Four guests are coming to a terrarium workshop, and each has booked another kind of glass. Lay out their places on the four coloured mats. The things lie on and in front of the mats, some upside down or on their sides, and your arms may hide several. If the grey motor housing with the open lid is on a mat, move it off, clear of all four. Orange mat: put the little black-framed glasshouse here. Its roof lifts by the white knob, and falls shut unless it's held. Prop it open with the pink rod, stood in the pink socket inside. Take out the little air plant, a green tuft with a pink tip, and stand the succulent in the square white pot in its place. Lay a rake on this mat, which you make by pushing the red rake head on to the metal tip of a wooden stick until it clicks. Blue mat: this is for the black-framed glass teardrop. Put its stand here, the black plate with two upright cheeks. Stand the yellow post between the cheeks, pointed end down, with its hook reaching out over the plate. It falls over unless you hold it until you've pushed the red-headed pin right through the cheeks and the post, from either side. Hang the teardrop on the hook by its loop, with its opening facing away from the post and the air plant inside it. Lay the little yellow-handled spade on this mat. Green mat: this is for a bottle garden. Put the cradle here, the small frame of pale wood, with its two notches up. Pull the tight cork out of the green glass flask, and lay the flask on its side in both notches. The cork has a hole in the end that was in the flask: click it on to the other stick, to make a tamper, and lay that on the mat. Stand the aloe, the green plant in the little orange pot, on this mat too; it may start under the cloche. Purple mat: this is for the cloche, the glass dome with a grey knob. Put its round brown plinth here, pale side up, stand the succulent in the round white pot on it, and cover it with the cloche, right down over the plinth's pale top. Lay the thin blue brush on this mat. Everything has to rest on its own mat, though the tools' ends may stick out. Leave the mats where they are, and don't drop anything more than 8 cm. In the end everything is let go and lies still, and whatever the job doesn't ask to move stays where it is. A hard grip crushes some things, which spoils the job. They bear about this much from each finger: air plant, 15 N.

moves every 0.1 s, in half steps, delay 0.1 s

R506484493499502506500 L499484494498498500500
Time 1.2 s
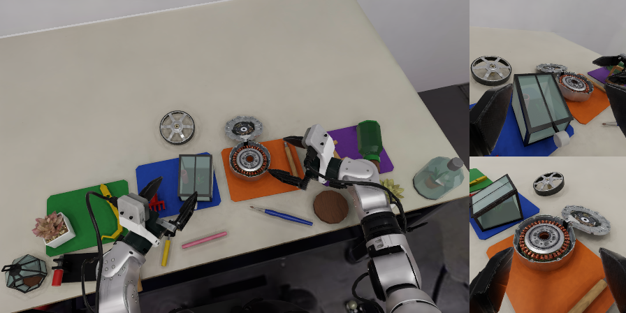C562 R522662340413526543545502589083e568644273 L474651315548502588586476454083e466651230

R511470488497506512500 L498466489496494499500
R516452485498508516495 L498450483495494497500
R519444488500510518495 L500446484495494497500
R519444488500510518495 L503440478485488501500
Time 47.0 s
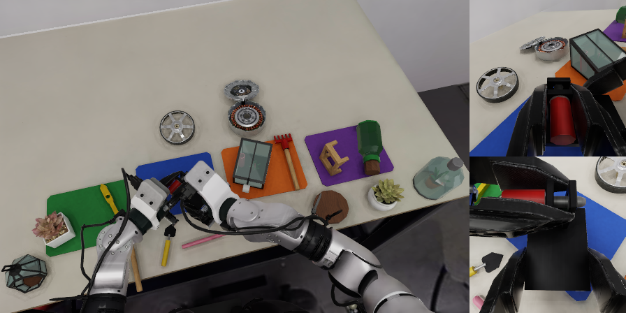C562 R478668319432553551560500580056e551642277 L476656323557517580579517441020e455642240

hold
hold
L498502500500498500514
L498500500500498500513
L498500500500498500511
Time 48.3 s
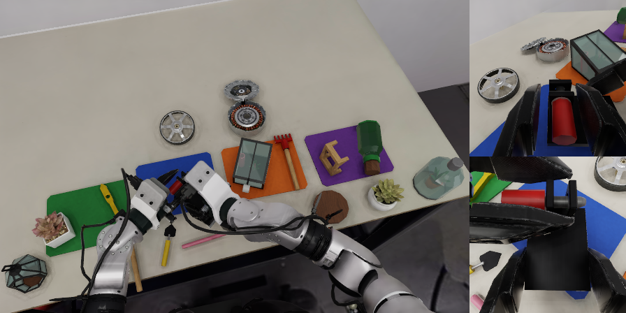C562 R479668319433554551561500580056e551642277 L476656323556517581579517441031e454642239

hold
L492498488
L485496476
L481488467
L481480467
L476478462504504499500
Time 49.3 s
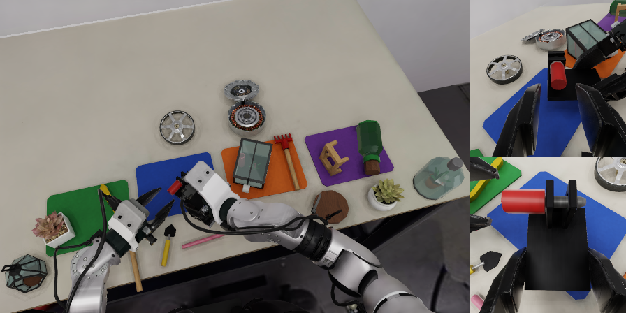C562 R479668319433554551561500580056e551642277 L468655311559520578576519438031e450639230

L486498491502512517500
L487500493502512519500
L487500493502512519500
L486504491503516523506
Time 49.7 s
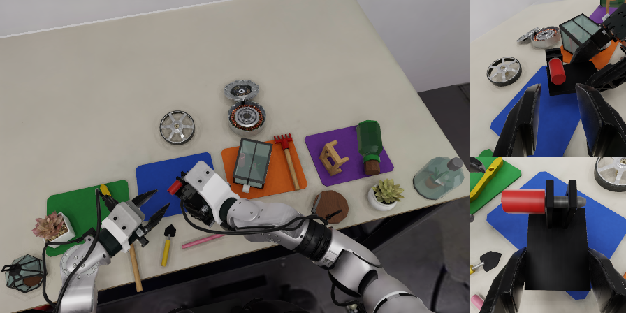C562 R479668319433554551561500580056e551642277 L466655310562526574568528433033e449637232

L482506490502520529506
R498504510497508497490 L480508489502522535500
R495508521491516494490 L478512489503522540500
R498514528488522491490 L478514489503522542500
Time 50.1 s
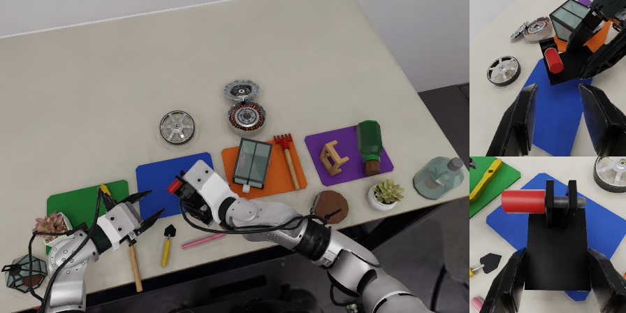C562 R477668320435555553563501578056e548642278 L463656309565536567555540426037e447634235

R503520530484524488490 L478512489503524542500
R505524524487526487490 L477512491501524541500
R504524519486526489490 L477512491501522541500
R507522514488526489490 L477514491501522541506
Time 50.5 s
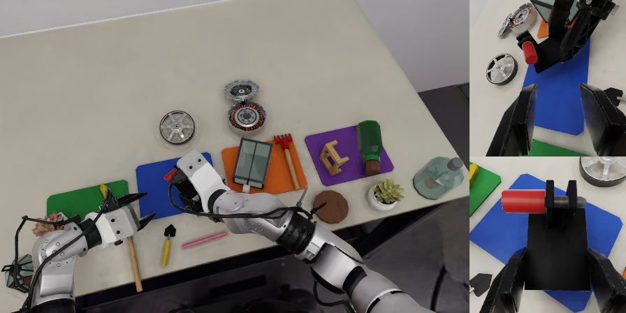C562 R477670325447563557575503566056e541639278 L459658308563552558530553421038e446631239

R509520512491526488490 L479514491499522541506
R506524508494522490490 L479512495499522541500
R505530505496520491490 L477512495498522543500
R505532505497512493490 L477514495496522542500
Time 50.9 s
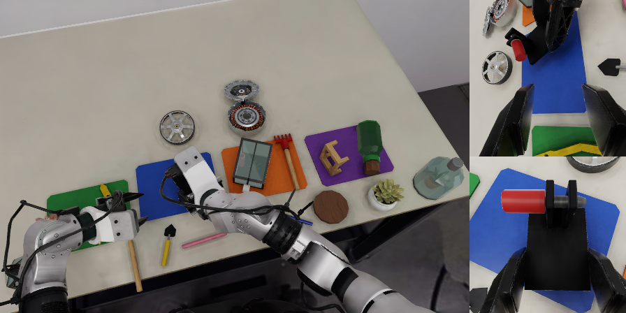C562 R477674326458568560583503555056e536638277 L456659307556566551505558419043e445628243

R505532505501506494490 L477514493496522542500
R505526505 L477514493497522540500
R500522500 L477512495496522542500
R501516496 L476512497496522542507
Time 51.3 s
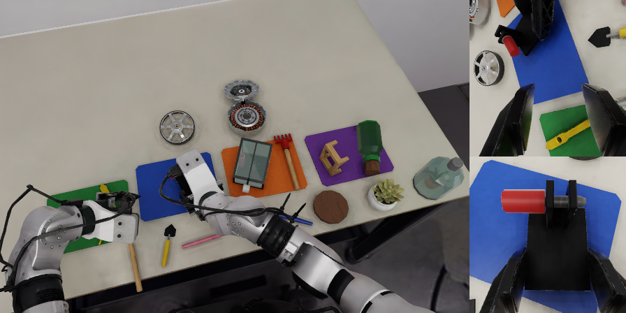C562 R477678327460568562585502553056e535638276 L453661307546577544483556419043e445625246

R501512496 L476512497496520542507
R503508497 L476512499497520540500
R503506497 L476510499497522540500
R501506496501496496522 L477508501497522540500
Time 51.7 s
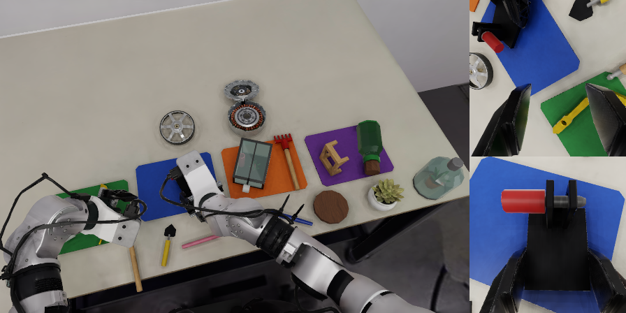C562 R477678327460568562585502553056e535638276 L449663307531587538460548422049e445622249

R501504496501496496522 L474512498495522542500
R503504497500498498519 L475512500495522542500
R505508497 L475510500495522542500
R505508497 L477510501495522542500
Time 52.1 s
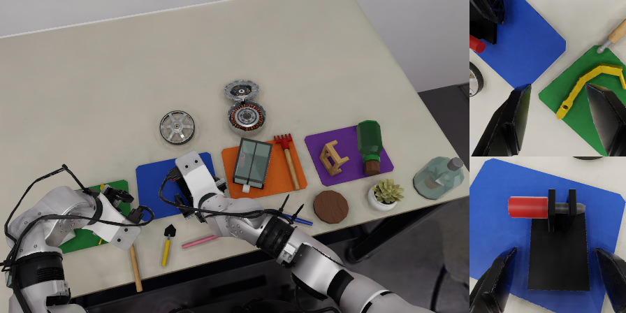C562 R477678327459567562584502554077e535638276 L445665307514594532440534427049e446620251

R505508497 L477508503495522540500
R504506499 L485502503498514528500
R502504498 L487502503498512526500
L485502503498514528500
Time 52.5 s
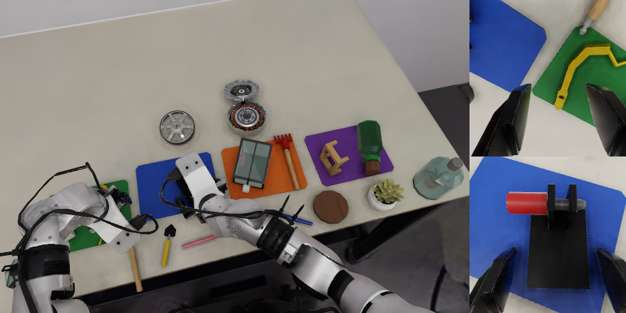C562 R477679327459568561584501554077e535638276 L443666307500596530428521434049e446619252

L481502502496512528500
L483502504496512528500
L485502505496514528500
L485500505498514528500
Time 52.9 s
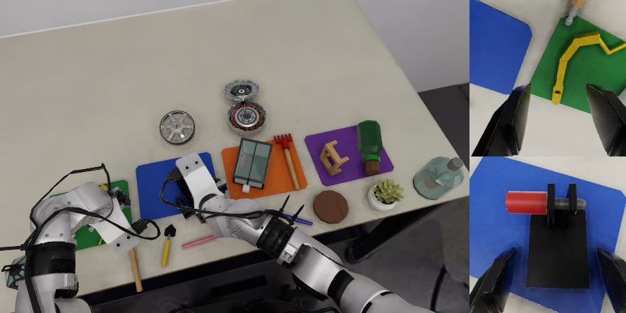C562 R477679327459568561584501554077e535638276 L439667307485595527420504440049e446619253

L490498506500508516500
L497496505500504508500
L497496503
L497496503
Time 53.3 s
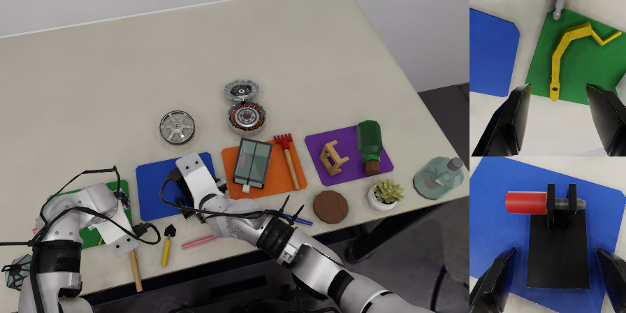C562 R477679327459568562584501554077e535638276 L439667307481594527418500443049e447619253

L497494503
L498496502
L498496502
hold
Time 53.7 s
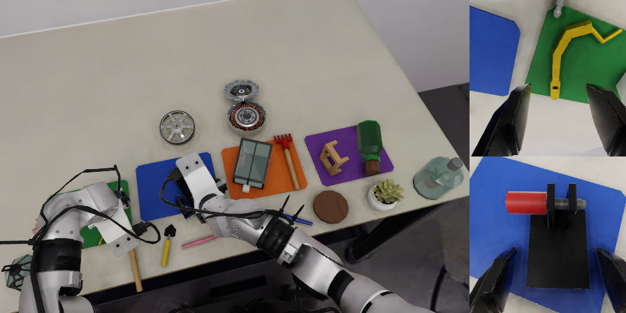C562 R477679327459568562584501554077e535638276 L439667308481594527418500443049e447619254

hold
hold
hold
R500484500 L497522505502500500476
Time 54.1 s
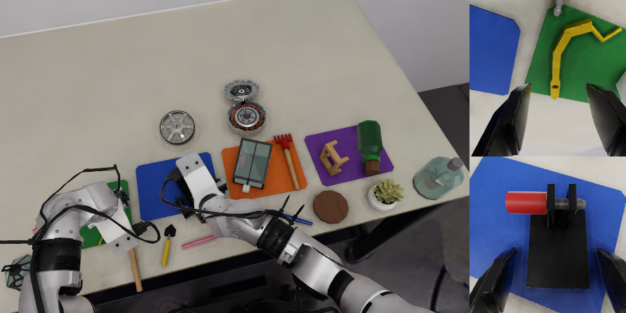C562 R477679327459567562584501554077e535638276 L439667308481594527418500443049e447619254

R500468498 L491544512502500502476
R498452500 L488554516502498502486
R494444499 L485554511
R494458501 L488532508
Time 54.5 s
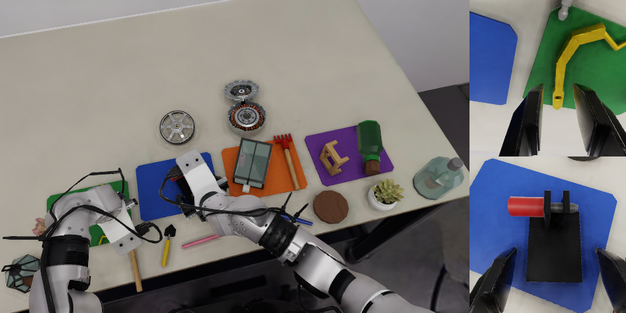C562 R478674327461568561584500554077e536638276 L438675310480594528418500443026e449621256

R494472501 L490524506
R493486503 L492520506
R493488503 L495516505
R495488503 L494510501
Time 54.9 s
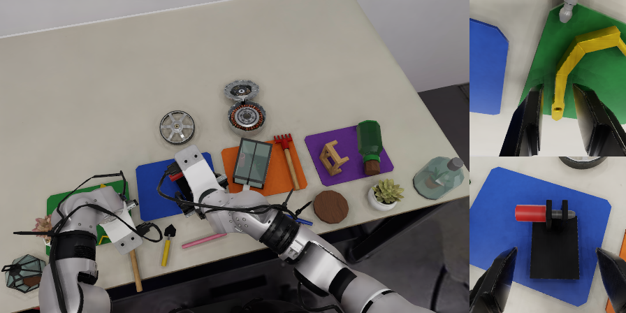C562 R478672326461569561584500554077e536637277 L437678311480594528418500442026e451621258

R493488503 L496504499500500500475
R493490503 L500504500498500500475
R496494501 L500504498498500502488
L500504498498502502493
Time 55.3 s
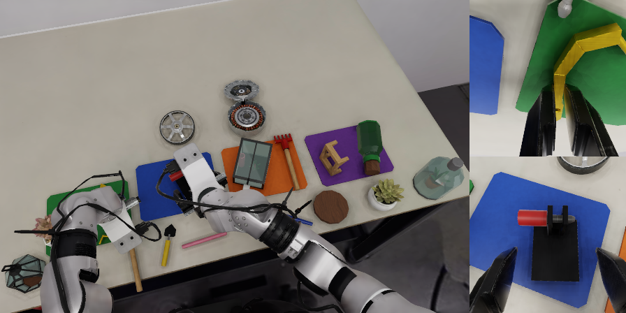C562 R478670327460568562584501554077e536637277 L436678311479594528419500442009e451621259

L500502498500502500493
L501504496498502500493
L501496496
L500490498
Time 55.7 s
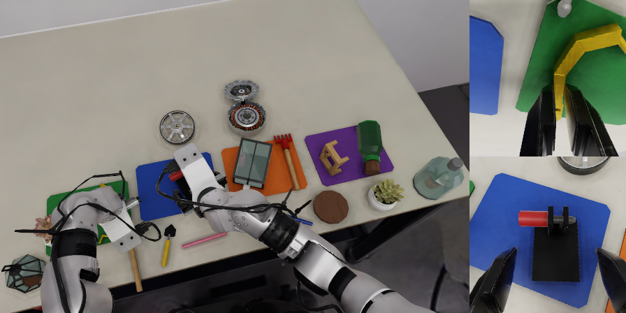C562 R477670327460568562584501554077e536637277 L436678311479594528418499442009e451621259

L500482498
L502478500
L503474507
L505474507
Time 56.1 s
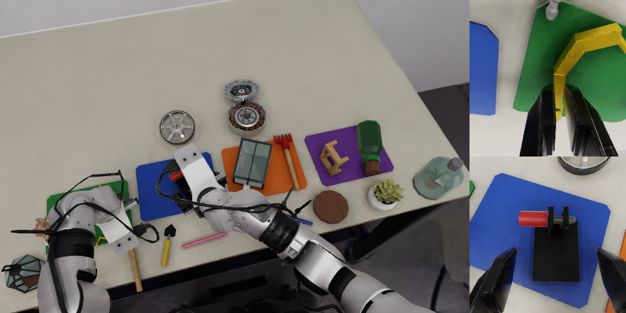C562 R477670327460568562584501554077e536637277 L436676310479594526418497443008e450620258

L503474507
L502472509
L504478509
L504484509
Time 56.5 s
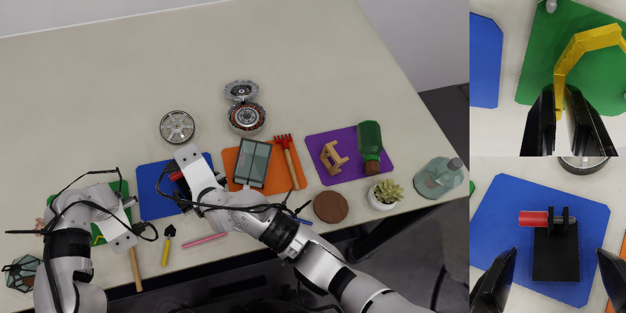C562 R477670327460568562584501554077e536637277 L436674310479594526418497443008e450619258

L503488507
L503490507
L503490507
L503492507
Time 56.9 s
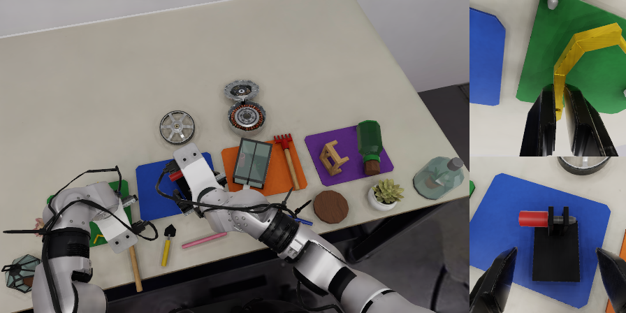C562 R477670327460568562584501554077e536637277 L436673310479594526418497443008e450619258

L501494506
L501496504
L499496504
hold
